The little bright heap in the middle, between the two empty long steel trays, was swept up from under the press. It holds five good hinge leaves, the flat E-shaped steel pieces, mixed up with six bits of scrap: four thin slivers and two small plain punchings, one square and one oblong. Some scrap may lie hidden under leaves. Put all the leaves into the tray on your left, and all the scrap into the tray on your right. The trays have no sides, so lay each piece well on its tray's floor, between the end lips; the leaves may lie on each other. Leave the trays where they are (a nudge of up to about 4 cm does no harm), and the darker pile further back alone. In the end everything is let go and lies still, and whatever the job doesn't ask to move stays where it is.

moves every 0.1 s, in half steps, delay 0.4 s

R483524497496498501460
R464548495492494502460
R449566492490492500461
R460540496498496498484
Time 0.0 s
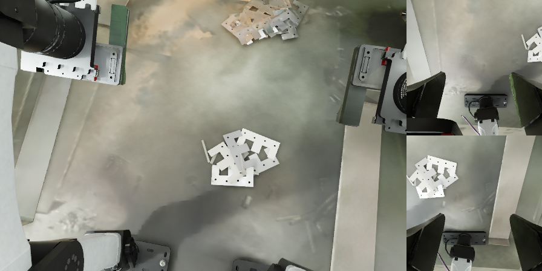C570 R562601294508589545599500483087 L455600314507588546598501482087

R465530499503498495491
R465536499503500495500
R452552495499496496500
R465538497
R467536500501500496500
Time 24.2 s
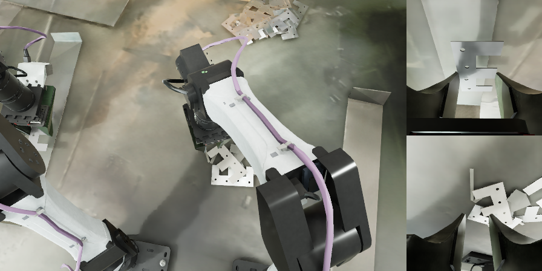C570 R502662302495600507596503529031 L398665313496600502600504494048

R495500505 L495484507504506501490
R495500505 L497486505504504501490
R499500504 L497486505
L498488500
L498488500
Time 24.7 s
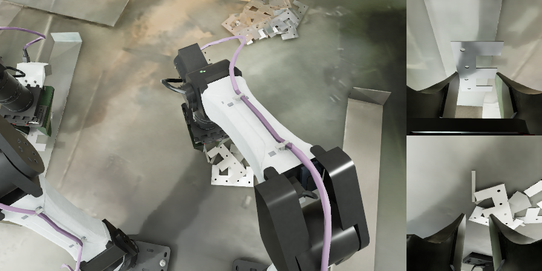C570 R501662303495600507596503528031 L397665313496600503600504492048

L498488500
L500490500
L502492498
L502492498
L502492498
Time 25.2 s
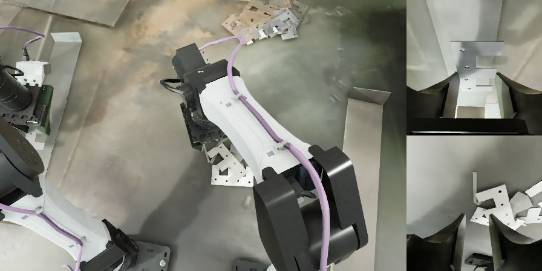C570 R501662303496600508596502527031 L397665314496600504599504490048

L502492498
L502494498
L504498497
L504500497
L504502497
L504502497
L504502497
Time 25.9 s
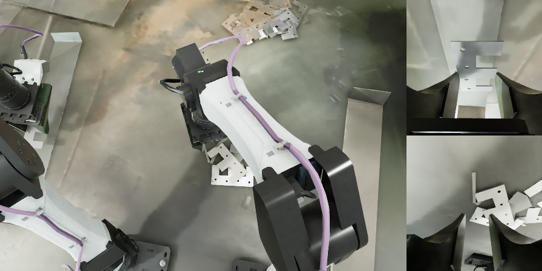C570 R501662303496600508596502527031 L397664314495600505599505490048

L504502497
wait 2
R497508505496498499490 L495506505
R492516512493498497490 L490512512495500497490
R489538516489498496494 L485530517493500495490
R490550512489500494500 L482548520491500494490
R495544505489500496500 L489564508488500490490
R495536507493500497500 L495570503486500491490
R495526513496500499500 L493560505488500492490
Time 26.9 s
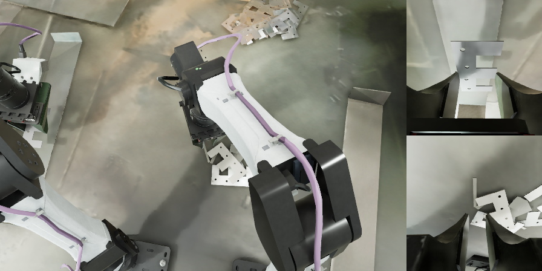C570 R500663305496600508596502527022 L396662315495600506599506490048

R493520514 L490552510491500494490
R497514507 L493544505493500493490
R500506500 L498538498493500495490
L499534496493500495490
L499534496493500495490
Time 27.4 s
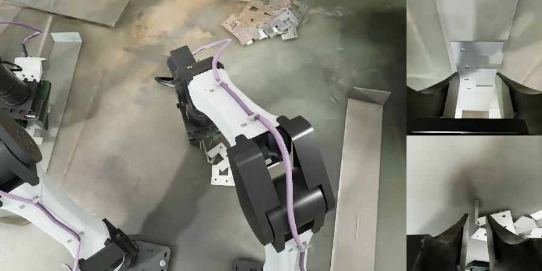C570 R499671307499600502596500527022 L394667318497600503599503490048

L499540496491500494490
L500548498491500494490
L499544496491500494490
R500508500496500499500 L499532496493500495514
R502514500 L498522498495500497513
R502518498493500497500 L498520498498500498510
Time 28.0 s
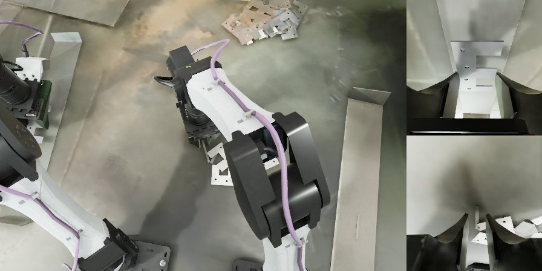C570 R498673308499600501596500527022 L393670319498600502600502490048

R503520493493500497500 L498520498
R503514495493500497500 L499522496
R503512495 L499520496
R503512495 L500516498
R503512495 L498508500
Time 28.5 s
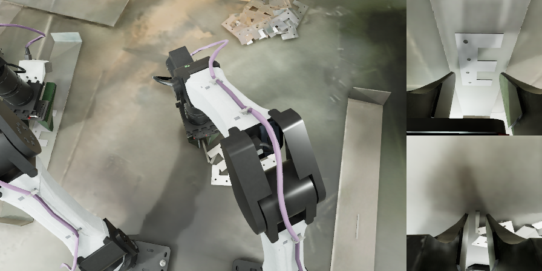C570 R498674309500600500596500527022 L393672319499600500600501490060

R503512495 L498504502
R503512495
R503510495
R503510495
R503510495
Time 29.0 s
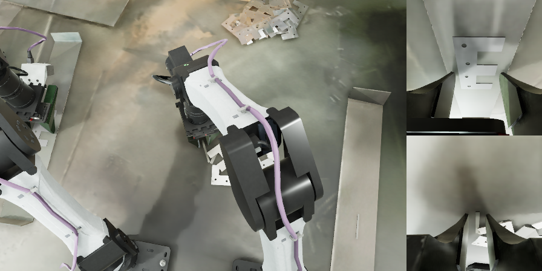C570 R498674309500600499596500527022 L393674318500600498600500491060

R503510495
R503510495
R503510495
R503510495
R503510495498500498494
R503510495498500498494
R501510494498500500489
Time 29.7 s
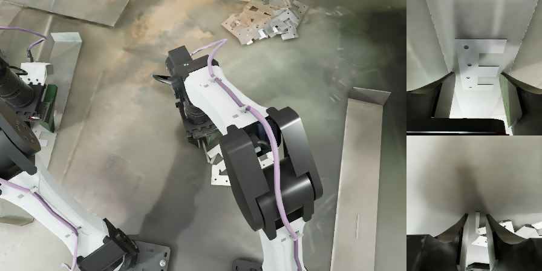C570 R498674309500600499596500527022 L393674319500600499600500490060

R499510494496500501491
R499510494496500501492
R501510494496500501495
R498510492496500503495
R498510492
R498510492
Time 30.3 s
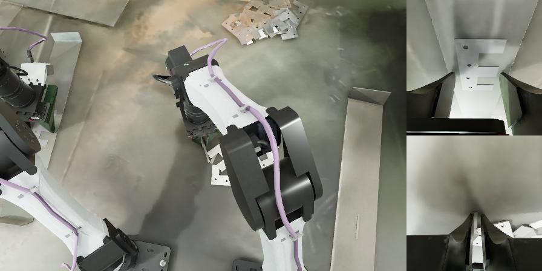C570 R499674309502600500596498527008 L393674319500600499600500490060

R498510492
R498510492
R498510492496500501504
R498510492
R498510492
R498510492
R498510492
R498510492
R498510492
R498510492
R494504491 L502486500
R490496490 L502472500498498498500
R488496490 L518446498500490498500
R484496489 L536422497500482498500
R482496489 L539416500502480500500
R481492487 L558410503504476501500
R479488488 L575406509509474504500
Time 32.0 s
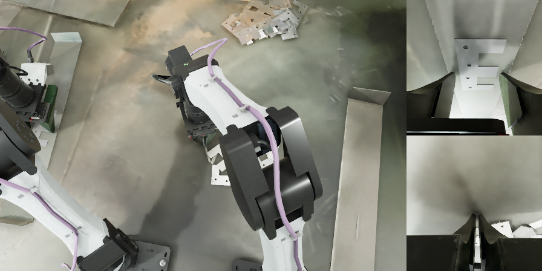C570 R499674309502600500596498527004 L393674319500600499600500490060

R477484488 L591406506511470504500
R477484486 L575426499509474502500
R481474487497502505500 L576440495506472501500
R485466489497502505500 L580450494504470499500
R492456489497504505500 L596450493504468499500
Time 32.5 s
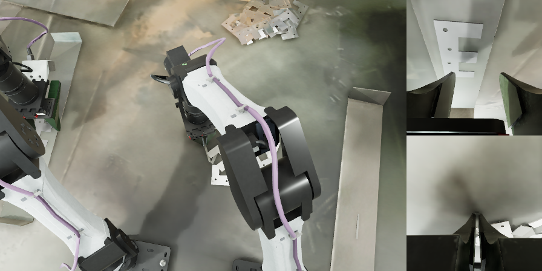C570 R498674309504600500596497528004 L401668317502600496600498501060

R495458487496504503500 L576448501509476502500
R508444478496508501500 L576448501511474502493
R521428473498510500500 L578452501511470502493
R531408471500514500500 L592456500511466502495
R526410476502512502500 L573458508511474502500
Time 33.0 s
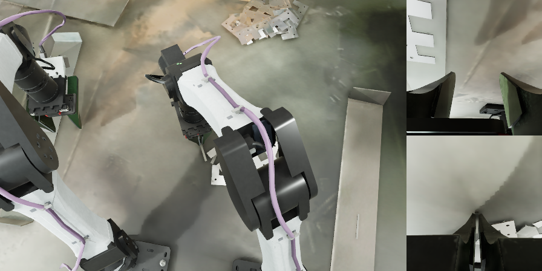C570 R496673310502600500596498529004 L416664316503600495599498514060

R549414468504514501500 L571460510513472502500
R569426460504516499500 L573462510513468504500
R587432446502518498500 L589464505513466502500
R568444454502514498500 L572462512515474503500
R570452453502512498500 L570464515517472503500
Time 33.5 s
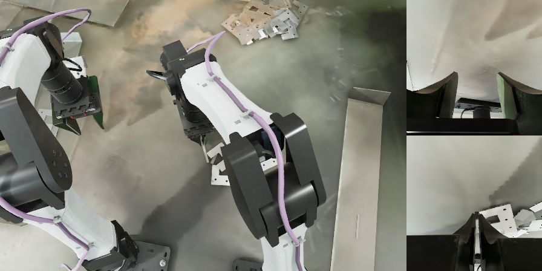C570 R498667307503600500597497526004 L431661314503600495597498526053

R575462448503512495500 L572466514517468503500
R590464441503514495500 L588468511516466501500
R574462461507510495500 L570468515516474501500
R571466467509508494500 L571468517516470501500
R577472464511506494500 L575470516516468499500
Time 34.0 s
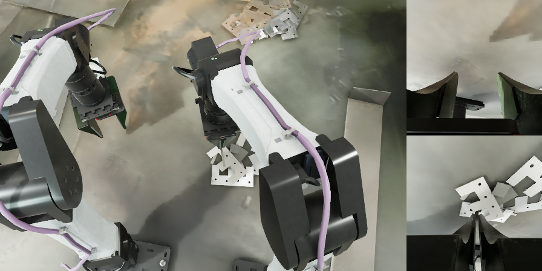C570 R510661302502600501599498516004 L445661312503600494592499538053

R589476454509508494500 L590470513516466499500
R573474467511508494500 L574470512516472499500
R572476473513506493500 L572470514516470499500
R575482469513506493500 L576470513516466499500
R587484458511508494500 L590472513516466497500
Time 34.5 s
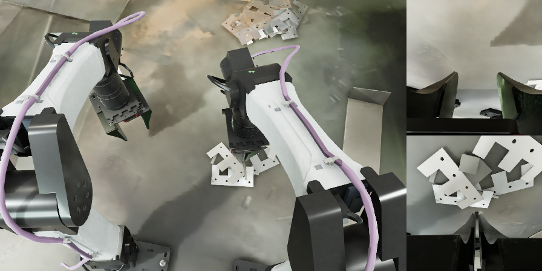C570 R523659294504600500600497507004 L459661311503600495587500550053

R571482467511506494500 L574470512516472497500
R569482470513504493500 L572472514516470497500
R573488467511504492500 L576472513516466497500
R586490458511506492500 L592474510515466495500
R569488468511504492500 L576474511515472495500
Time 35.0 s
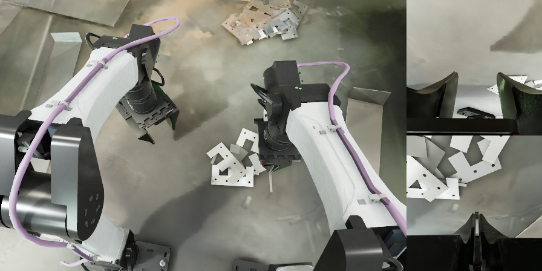C570 R538658288505600502600495497004 L474661310502600495580501560053

R567488468511502492500 L572476514513470495500
R571490466511504492500 L578478515513468495500
R584494459513506491500 L593480514513466495500
R565492467511504492500 L579480517513472495500
R561492469511502494500 L578482521511470496500
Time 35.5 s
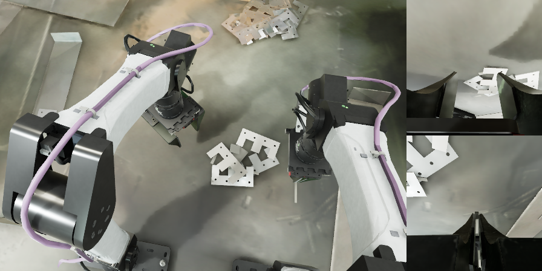C570 R551658282506600505599494489004 L488662308502600498571500570053

R565494469511502494500 L585484526511466494500
R574498463511504494500 L595484526513466493500
R557496470511502494500 L582484522513472493500
R544496477511498494500 L570482525513474493500
R537496482511498496500 L561482529513474495500
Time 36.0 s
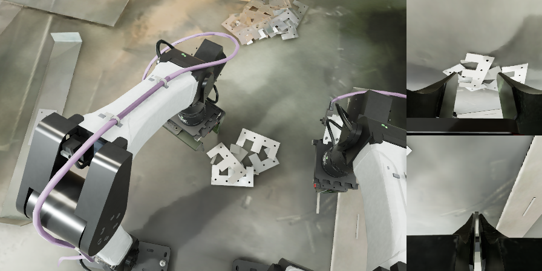C570 R564659276508599506598493482004 L501662306503600498561499579053

R535498483511498496500 L560482527513478495500
R529498484511500496500 L558482523511482496500
R520498488510498498500 L548482525511484496500
R515498491510498498500 L540480527513484495500
R515498493510498498500 L537480523513486495500
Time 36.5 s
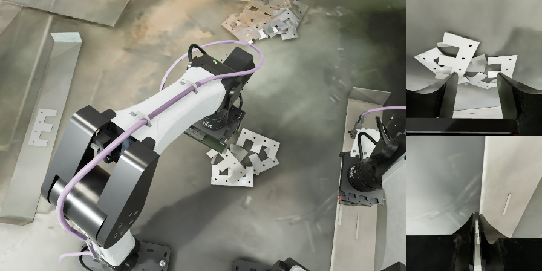C570 R576661270511599507597491476004 L513664305504600499551499586053

R513498493508498498500 L537478523513488495500
R511500492508498498500 L537480523511490496500
R511500492506498501500 L538480525511490496500
R505500493506498501500 L531478524511492496500
R499500496 L527476523514492497500
